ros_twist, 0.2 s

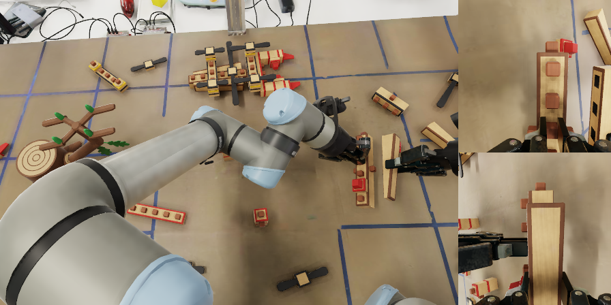R 432 -370 111, 15 70 -70, -10 -69 -71, 32. L 466 -303 84, -10 -69 -71, -15 -70 70, 14. Camera 181 -18 786, 41 5 -91, -2 -100 -7

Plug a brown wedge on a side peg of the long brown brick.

right_twist: {linear: {x: 0.002, y: 0.013, z: -0.013}, angular: {x: 0.00, y: 0.00, z: 0.00}}
right_gripper: {position: 0.000}
left_twist: {linear: {x: 0.000, y: 0.000, z: 0.000}, angular: {x: 0.00, y: 0.00, z: 0.00}}
left_gripper: {position: 0.000}
